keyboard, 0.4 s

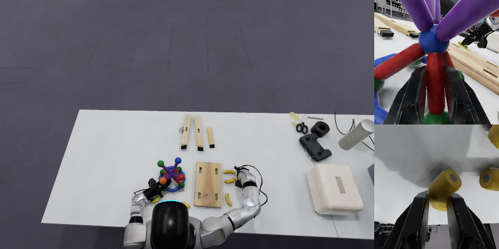R 303 1167 442, 21 86 46, -91 0 41, 16. L -93 1132 382, 82 0 58, 55 -33 -77, 17. Camera 1184, 0 84 54, 100 0 0

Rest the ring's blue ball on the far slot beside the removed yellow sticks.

R> a3 r22 s6 z14 L> x17
